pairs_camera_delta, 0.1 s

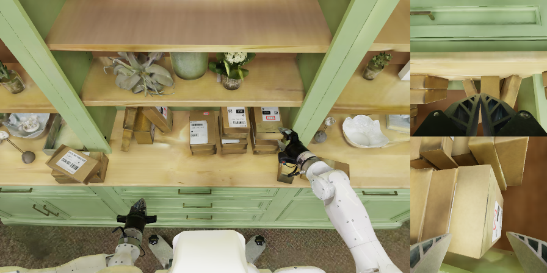R 318 -5 1073, -33 -54 77, -14 -78 -61, 66. L -256 258 1042, 2 -55 84, -100 -1 1, 0. Camera 1085, -1 -54 -84

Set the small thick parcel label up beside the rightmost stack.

R: position x=+4 y=+10 z=-2 rotation rx=-0.6 ry=+0.3 rz=-0.1 grip=+1 | L: position x=+0 y=+0 z=+0
